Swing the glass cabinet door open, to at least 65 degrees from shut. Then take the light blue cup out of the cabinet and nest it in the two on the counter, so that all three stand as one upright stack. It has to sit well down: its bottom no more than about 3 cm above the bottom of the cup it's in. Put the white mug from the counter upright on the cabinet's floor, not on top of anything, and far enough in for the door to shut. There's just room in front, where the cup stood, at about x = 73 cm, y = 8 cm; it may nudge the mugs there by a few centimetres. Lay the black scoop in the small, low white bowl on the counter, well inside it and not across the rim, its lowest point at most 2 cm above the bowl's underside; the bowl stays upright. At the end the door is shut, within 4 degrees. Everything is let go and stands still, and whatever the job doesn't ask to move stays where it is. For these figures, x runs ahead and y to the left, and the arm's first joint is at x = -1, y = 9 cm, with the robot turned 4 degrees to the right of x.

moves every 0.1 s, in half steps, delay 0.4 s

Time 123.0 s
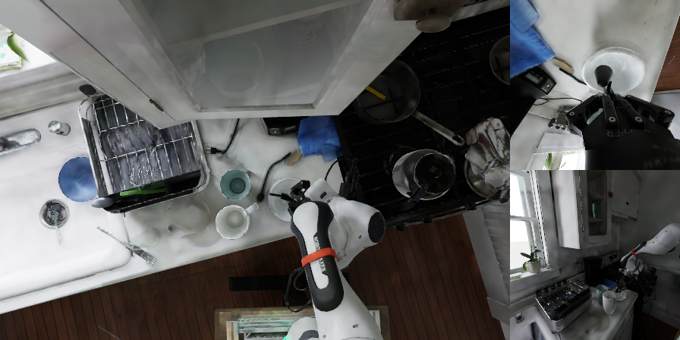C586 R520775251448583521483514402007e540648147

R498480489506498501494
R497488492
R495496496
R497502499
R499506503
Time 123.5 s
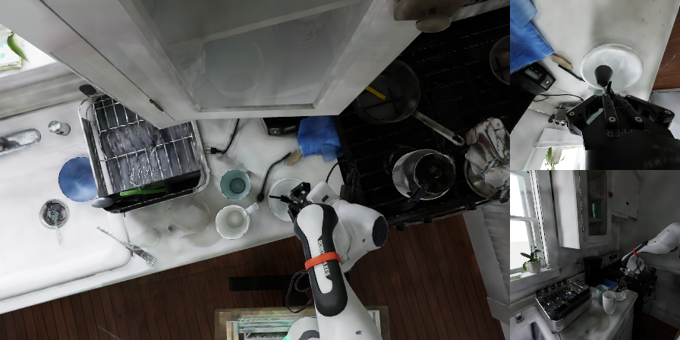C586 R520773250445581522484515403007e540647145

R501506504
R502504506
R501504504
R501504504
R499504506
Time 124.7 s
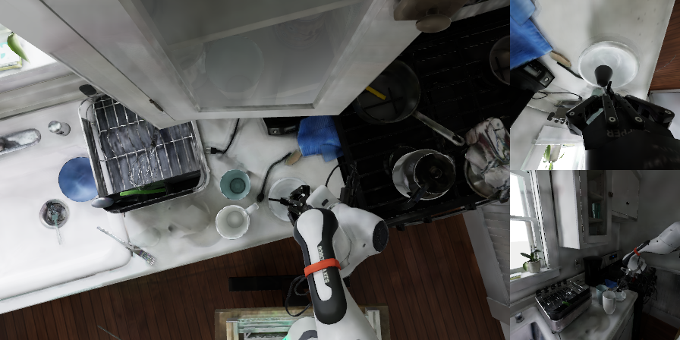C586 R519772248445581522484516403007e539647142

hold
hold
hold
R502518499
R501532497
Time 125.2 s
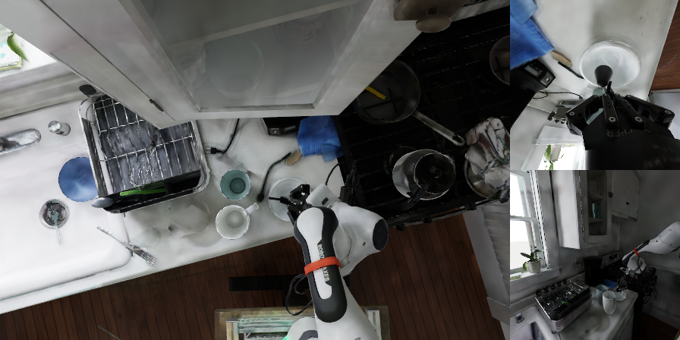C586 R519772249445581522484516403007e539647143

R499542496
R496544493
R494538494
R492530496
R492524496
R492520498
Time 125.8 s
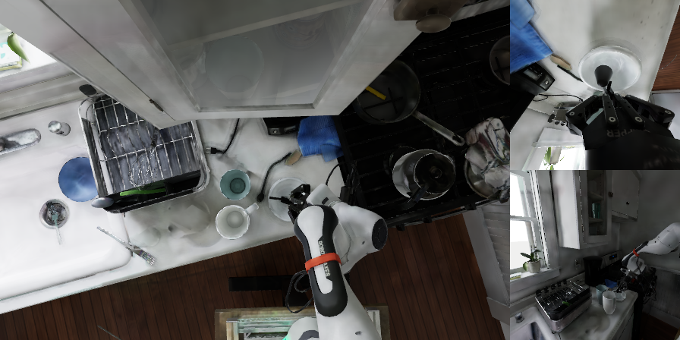C586 R520775249446581522484516403007e540647145

R492520498
R492520498
R492518498
R493512500
R493506500
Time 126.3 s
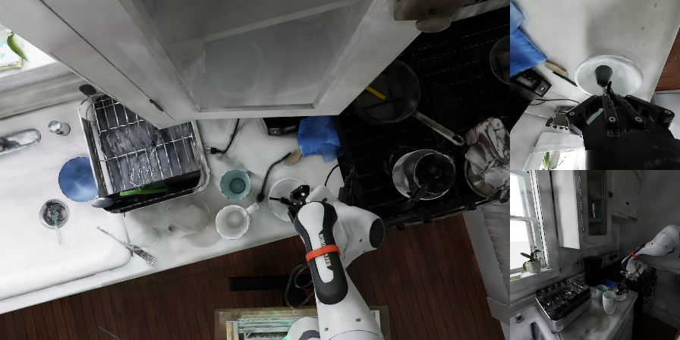C586 R520780248446581522484515403007e541648150

R491502501
R492500503
R492500503
R493500500
R497500499
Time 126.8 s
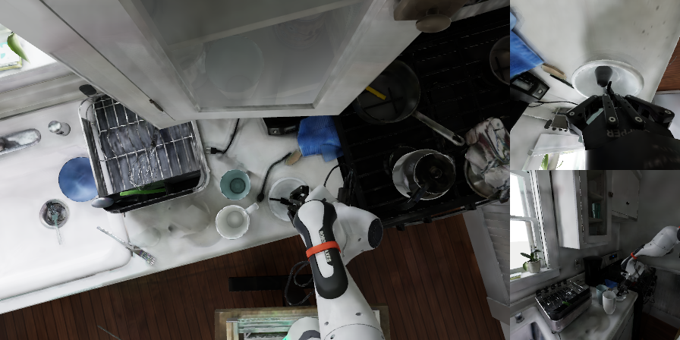C586 R520783248446581522484515403007e541648152

R499502498
hold
hold
hold
hold
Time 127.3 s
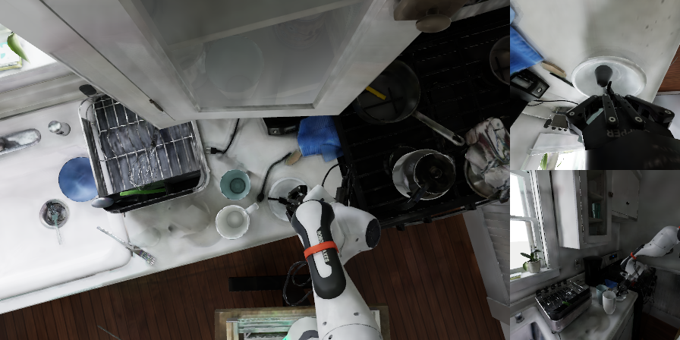C586 R519783248446581522484516403007e541648152

hold
hold
hold
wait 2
R501500497500500500518
R501500497500500500518
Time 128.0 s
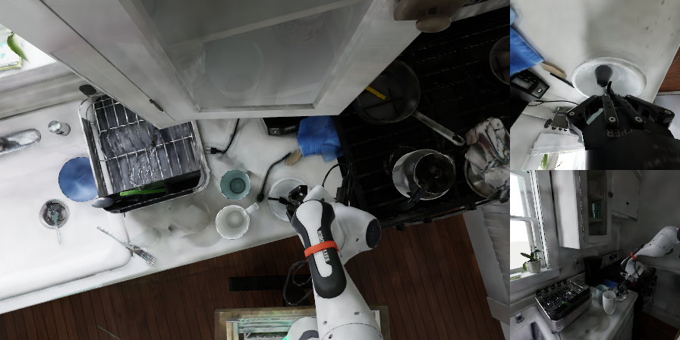C586 R519783249446581523484517403007e541648152

R501500497500500500517
R501498497500500500515
R499498498500500500506
hold
hold
hold
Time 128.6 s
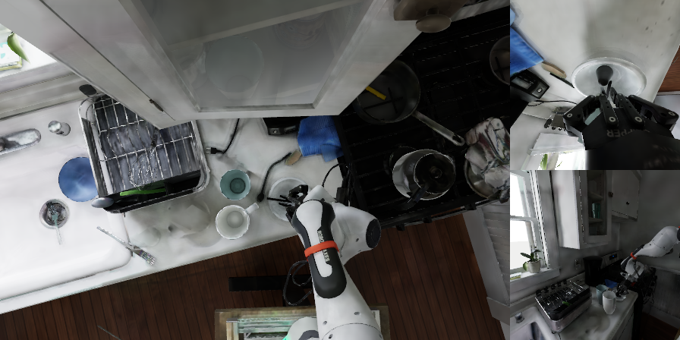C586 R519783248446581523484517403021e541648152

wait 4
R501452494
R502406489
R502362484497502502500
R502336477495504503500
R500328474491508508514
R498330472487512509514
R498338475482514512525
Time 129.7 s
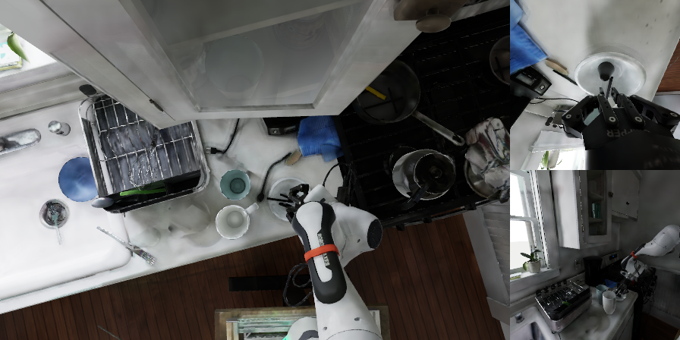C586 R519778249445581523484517403024e540648147

R498340482478516514516
R499344491475518517526
R499346496475518517520
R507348503475518517525
R511350509478516517517
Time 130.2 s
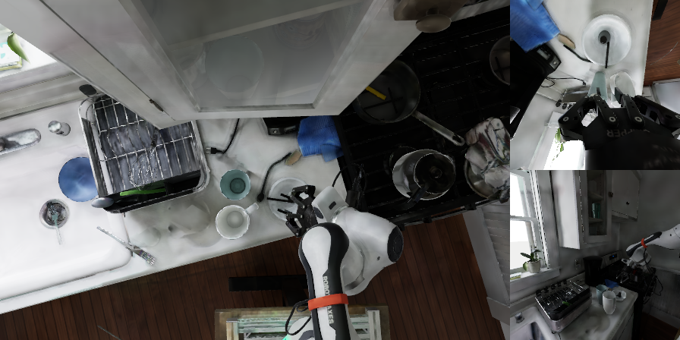C586 R516747247441577524478513403041e537647126

R521350517481514518525
R528352527483512518518
R537356538489508519509
R542358549492506520500
R548364562497502524500
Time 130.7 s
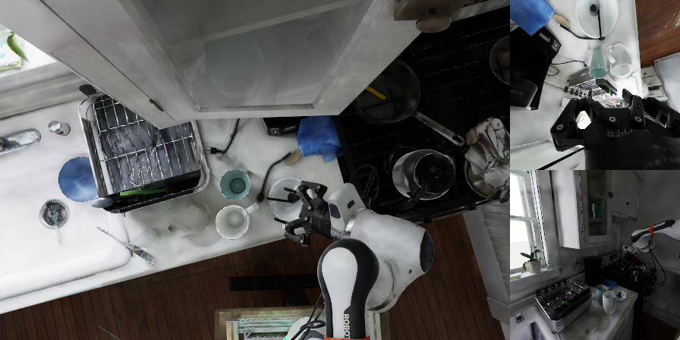C586 R514717247433570523467500406075e536648117

R553370573498500526500
R560376583502498528500
R564380590503496527500
R566382596508494526500
R566382596509492525500
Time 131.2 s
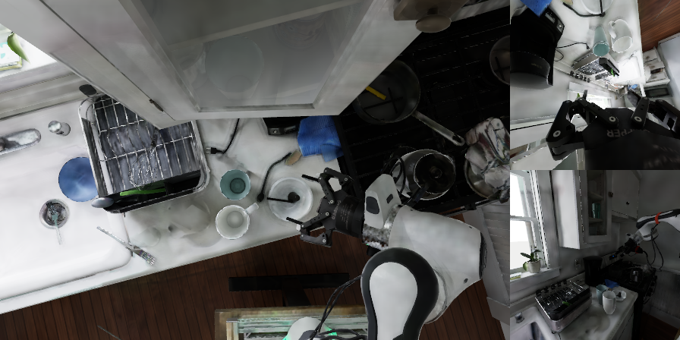C586 R519689252425560527463496407089e539647119

R566384596511492524500
R567384595513490523500
R567386595513490523500
R570386595513490520500
R553426573506492513500
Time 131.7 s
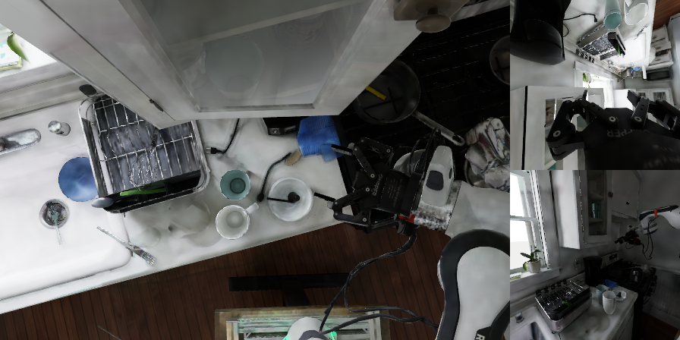C586 R529665265415542532463496407089e545646133

R536466551499492503500
R520494530494494499500
R511502517492496498500
R511502509492496498500
R511502505492496498500
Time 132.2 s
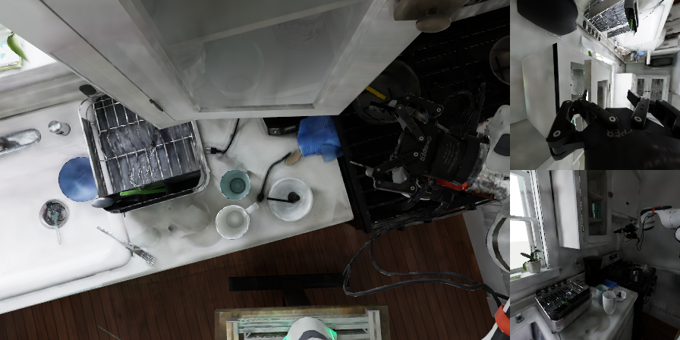C586 R539644279409524534466502406089e551649150

R512502507493498497500
R509502506
R503500505
hold
hold
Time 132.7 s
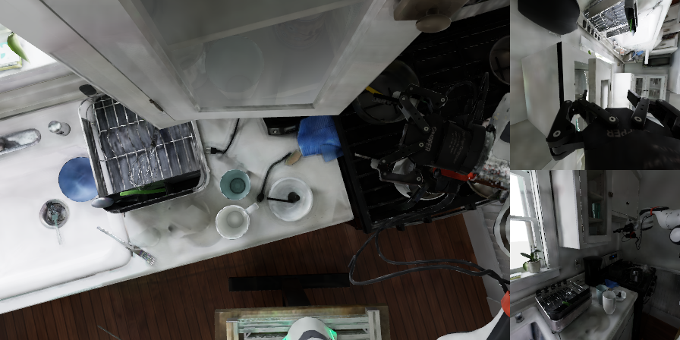C586 R540643281408525531468501405089e552650155

R498500497
R498502497
R499504496
R499504496
R499504496
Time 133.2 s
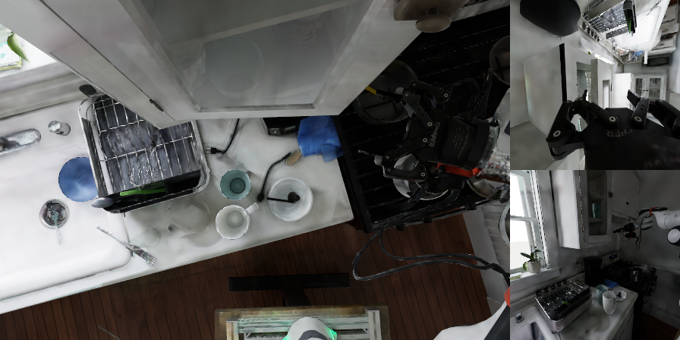C586 R541643282408526531468500405089e553651157

R499504496
R498502497
hold
hold
hold
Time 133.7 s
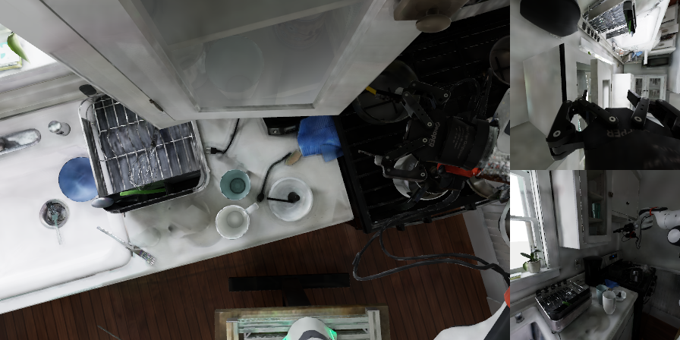C586 R541643282409526531468500405089e553651157

hold
hold
hold
hold
hold
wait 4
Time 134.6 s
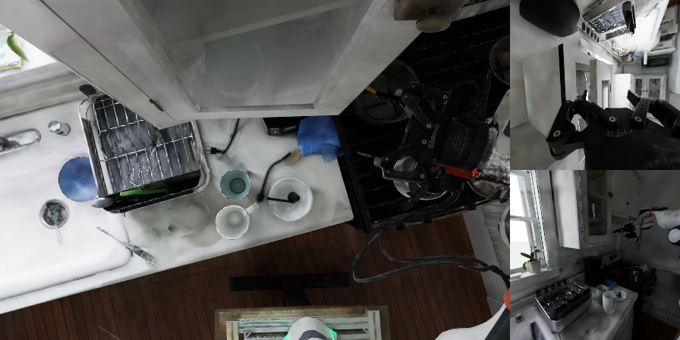C586 R541643281409527531468499405089e553651157

R476508514
R448518523501504502500
R422526530501506502500
R408532532500506500500
R421526514
R440520496
R470510477502504499500
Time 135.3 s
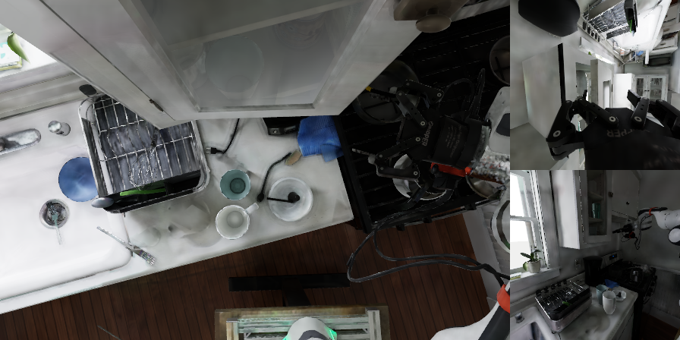C586 R538644283409526532467499406089e552650156

R491504465
R500500457501502497500
R501498451
R502496448
R502496446501500497500
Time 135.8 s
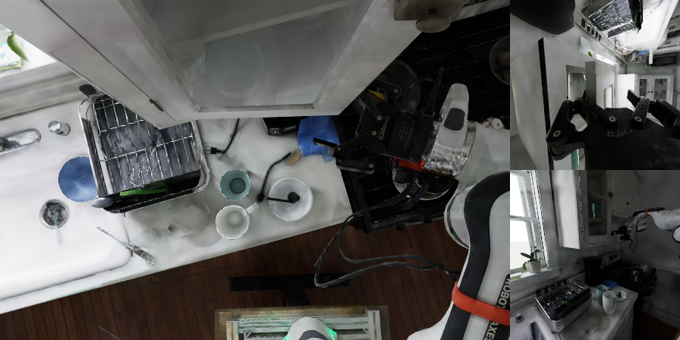C586 R525648286410526534465499406089e548649152

R504498440
R505496435499500496500
R504496430
R502494427498500497500
R499494422498500497500
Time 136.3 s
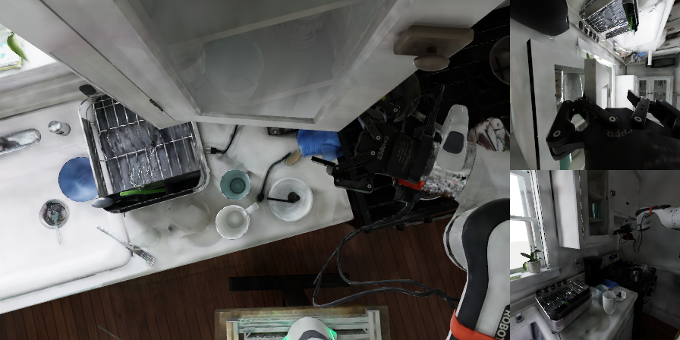C586 R524648278410528534464500407089e547647143

R495494420
R490492413495500496500
R487492411493500497500
R480490408493500497500
R473490405493500497500
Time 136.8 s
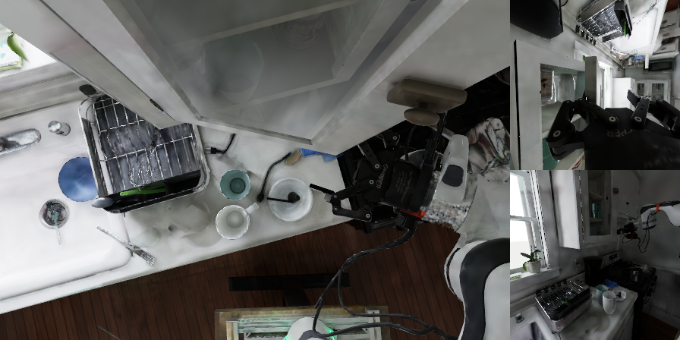C586 R523647266411532534465502407089e545646132

R466490405493500497500
R460492404493500497500
R456492404493500497500
R453492407493502497500
R468494433493502497500
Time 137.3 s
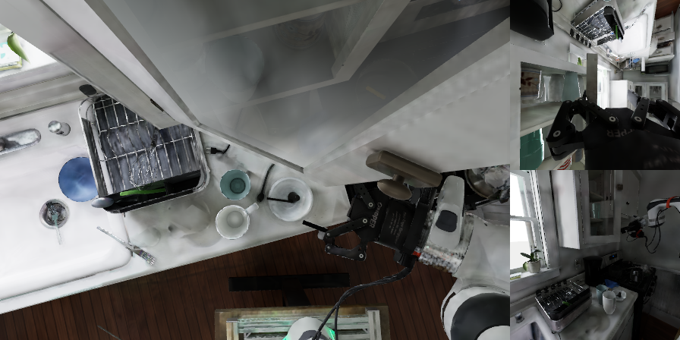C586 R519645252413535534465502407089e542648119

R465492437495502496500
R460492440495504496500
R469492453494504499500
R461492452494504499500
R456490448496504498500
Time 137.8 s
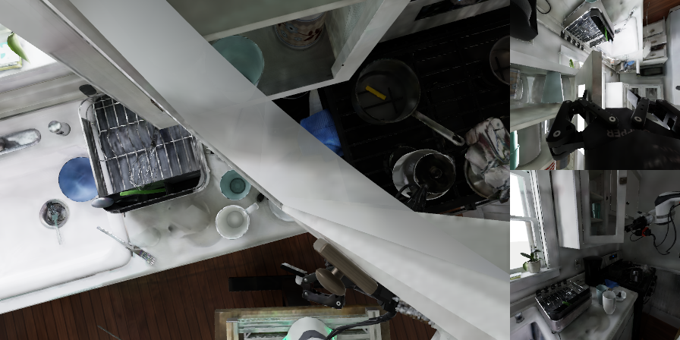C586 R510644236414539532466502406089e538651104

R462490458
R453488454496504498500
R446486452495504496500
R459488463494504499500
R449486462496504498500
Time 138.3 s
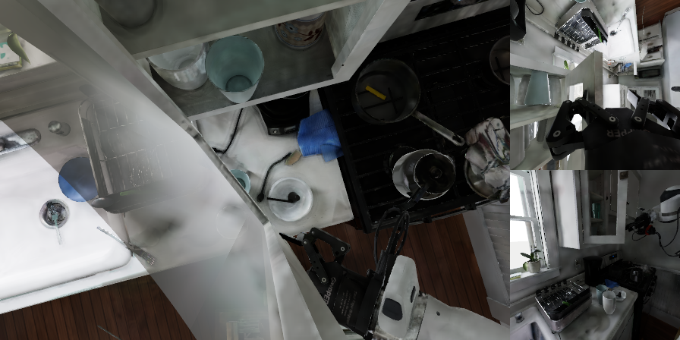C586 R501643226415542531466501406089e535655095

R443484461496504498500
R434482462494502499500
R431480464494502499500
R449480474
R455480479
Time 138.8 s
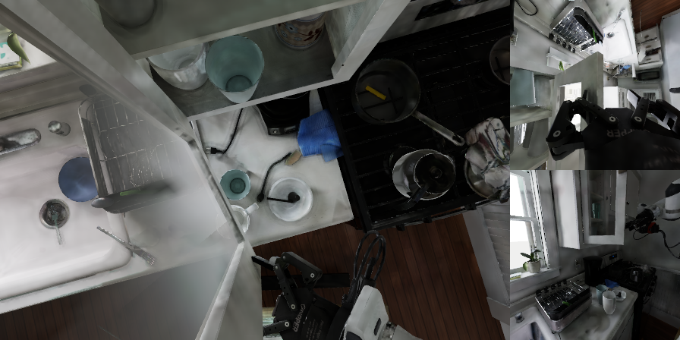C586 R491642217417546531466502406089e532660088

R461478485496500505500
R463478488496500505500
R470478491496500505500
R474476493496500505500
R477474494497500507500
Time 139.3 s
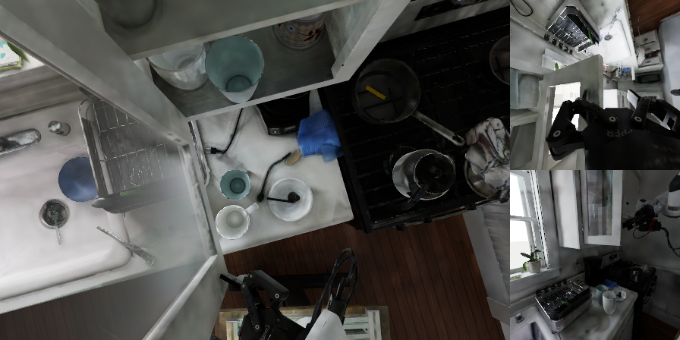C586 R480642211419550532465502406089e530663084

R477472494497500507500
R477470494497498507500
R477470494497498507500
R477468494497498507500
R481466496496500508500
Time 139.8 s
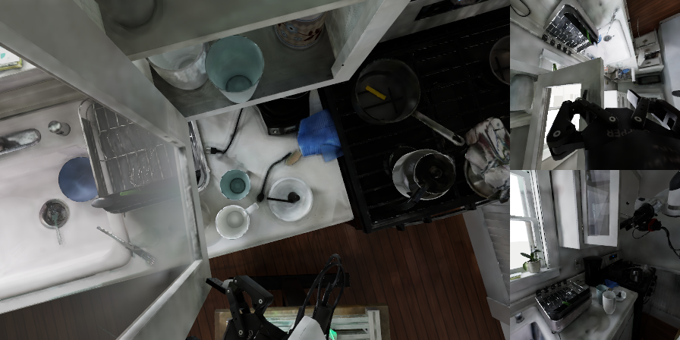C586 R475643210421552532464502407089e529664083

R486466497496500508500
R490466499497498509500
R493466500498498508500
R494466502498498508500
R494466502498498508500
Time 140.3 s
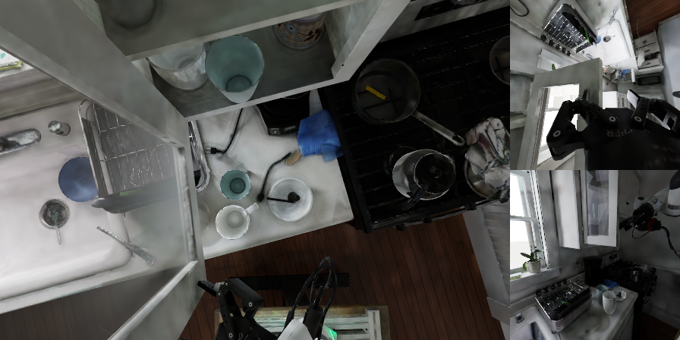C586 R471643209421553531464502407089e529664083

R494470502498498508500
R497476502497498507500
R499486503
R502494503
hold
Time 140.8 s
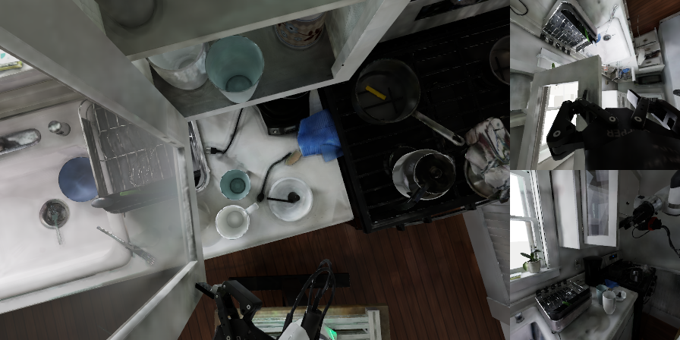C586 R471641208421552532464502407089e529664083

hold
R499502496
R499502496
R501502494
R501502494
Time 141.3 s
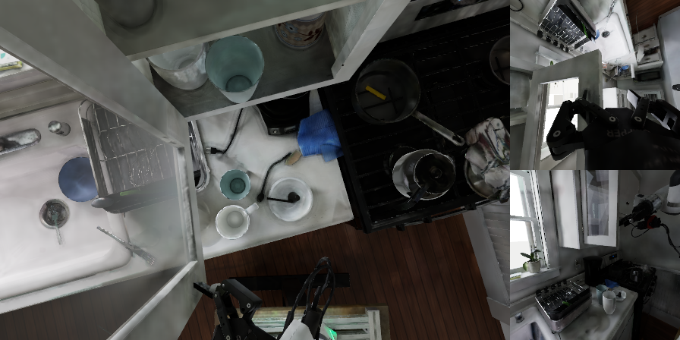C586 R470639209419550531464500407089e530663084

R501502494
R501502494
R501502494
R501504497
R501504497
R502504499
R502504499
R503504501
R503504501
R527502518498502497500
R550498536498504494500
R574496554496506491500
R564496549497504492500
R566492557498502489492
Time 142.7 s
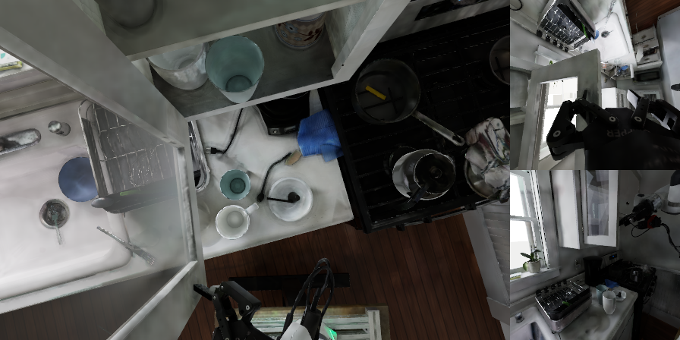C586 R470639208419550530465500406089e530663084

R569492560498502487492
R577490566497502485494
R561490556499502488500
R561488563499502488500
R561488570498504487500
